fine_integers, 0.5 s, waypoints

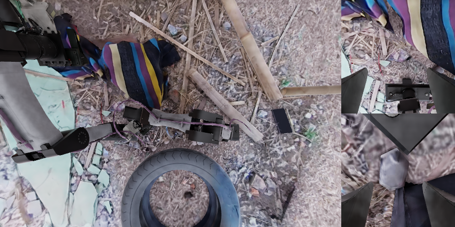R 67 150 93, -22 35 -91, 72 69 10, 73. L 277 350 408, 49 1 -87, 1 -100 -1, 87. Camera 53 3 854, 7 -1 -100, 0 -100 1
6703,14990,9308,-10589,-25666,-3497,7340,27659,35022,40808,-30271,-78,-7894,8697

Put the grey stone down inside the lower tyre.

6974,14529,8647,-10661,-25595,-3331,7352,27659,35022,40808,-30267,-86,-7923,8700
